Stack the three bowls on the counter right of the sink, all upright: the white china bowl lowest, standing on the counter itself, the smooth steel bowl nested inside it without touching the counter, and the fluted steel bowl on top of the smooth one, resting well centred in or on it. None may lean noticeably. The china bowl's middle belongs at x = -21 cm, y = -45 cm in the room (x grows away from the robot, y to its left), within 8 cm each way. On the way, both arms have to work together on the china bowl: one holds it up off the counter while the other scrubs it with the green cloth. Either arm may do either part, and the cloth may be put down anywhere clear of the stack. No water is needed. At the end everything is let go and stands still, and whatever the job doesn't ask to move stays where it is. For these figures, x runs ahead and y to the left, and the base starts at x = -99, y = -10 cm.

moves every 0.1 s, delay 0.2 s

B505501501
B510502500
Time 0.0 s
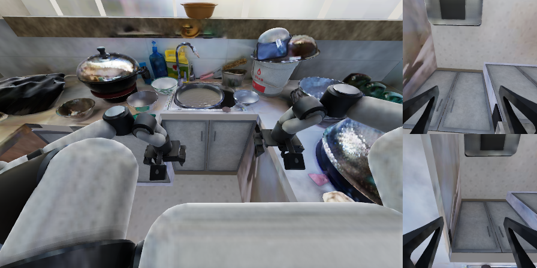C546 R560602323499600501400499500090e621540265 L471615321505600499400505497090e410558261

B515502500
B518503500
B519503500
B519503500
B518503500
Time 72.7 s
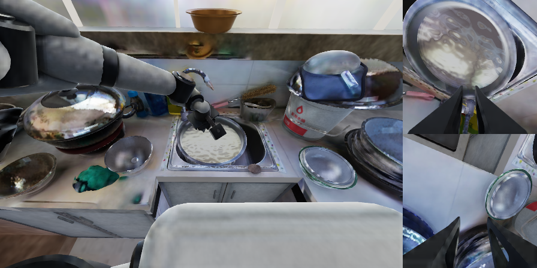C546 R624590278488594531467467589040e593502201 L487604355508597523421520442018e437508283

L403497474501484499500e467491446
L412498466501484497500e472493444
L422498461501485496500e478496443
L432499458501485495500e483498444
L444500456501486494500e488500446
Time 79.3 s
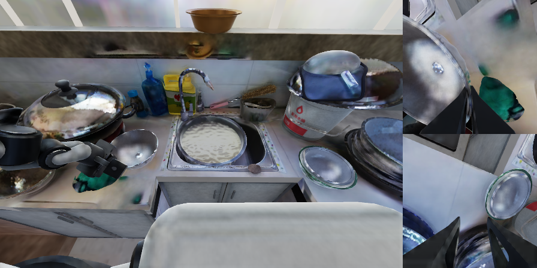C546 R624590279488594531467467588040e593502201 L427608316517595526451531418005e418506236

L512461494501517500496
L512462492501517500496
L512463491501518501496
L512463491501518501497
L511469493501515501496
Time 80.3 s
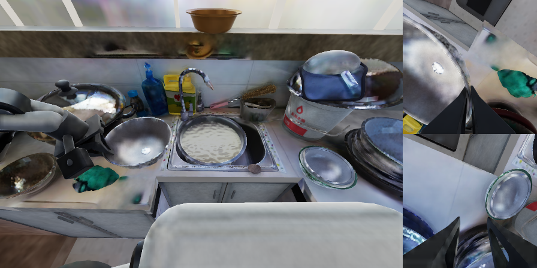C546 R624590279488594531467467588040e593502201 L438581308527595515418531452005e421503225

L500498500
L500498500
hold
hold
hold
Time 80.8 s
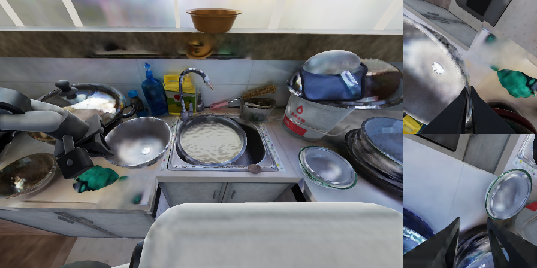C546 R624590279488594531467467588040e593502201 L438580308527595515418531452005e421503225

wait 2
L501500501e500500501
L502500506e500498506
L505500512500501501496e499497514
L508501520500502503497e499495522
L513504524499503503497e499494529
L516504531499504504497e501493536
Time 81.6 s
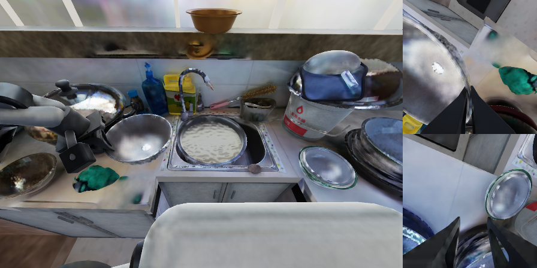C546 R624590279488594531467467588040e593502201 L439579312525595516417530453005e421502230

L521505534499504504497e503493541
L528507538499505504497e506494546
L536508541500505504497e510495550
L544510542500506504497e515496553
L552511541500507504497e520498555
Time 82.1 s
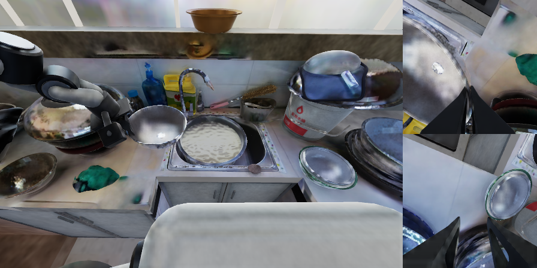C546 R624590279488594531467467588040e593502201 L452581333519597515412524459005e425499252

L560513540500507503497e525501556
L569516536500507502497e530504556
L576518531500508502497e535506554
L584519525500508501496e541509552
L591519518500508500497e545511548
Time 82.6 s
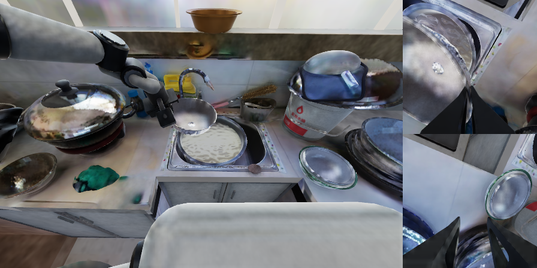C546 R624590279488594531467467588040e593502201 L479586351516598515408520468005e436500275

L595520510500508499497e549513543
L598520501499508499497e552515537
L599520491499507498496e554516531
L599518482499507497497e555516524
L596517474498507497497e555516518
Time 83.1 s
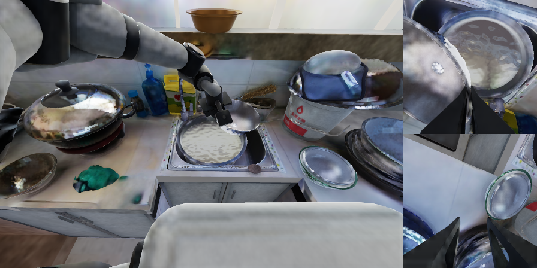C546 R624590278488594531467467588040e593502201 L525593357519597514405522478005e459505295

L592514469498507497497e554516513
L586512462498506497497e551516507
L579510457497505496497e547514503
L572508456497505496497e544513499
L563506458497504497497e539512496
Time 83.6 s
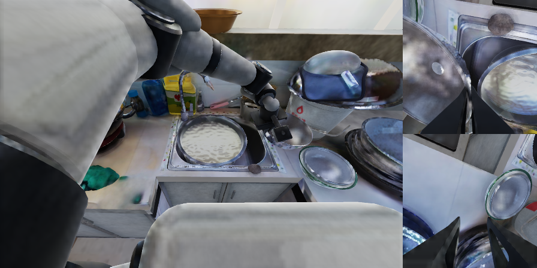C546 R624590278488594531467467588040e593502201 L573599341527596509405528487005e486512301

L554504459498504497497e534510495
L544503462498503498497e528508494
L534502469498502498497e522507494
L525501478e516506496
L514502487499501499497e510504497
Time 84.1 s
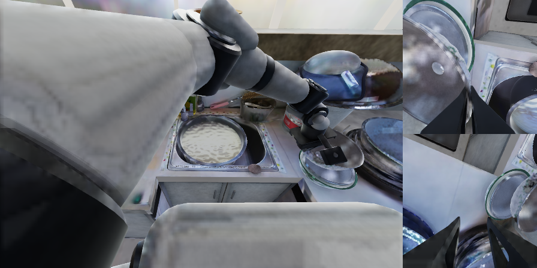C546 R624590278488594531467467588040e593502201 L595600324531595505405531491005e499516299

L505502496e504502499
hold
hold
hold
hold
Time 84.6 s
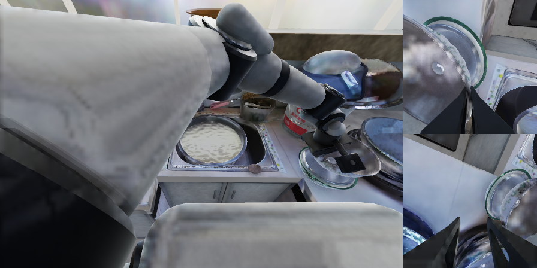C546 R624590278488594531467467588040e593502201 L598600321531595504406532492005e503517298

L500503500
L500504500
L500506499
L500506499
L502505498499500500497
L502504499
L501505498
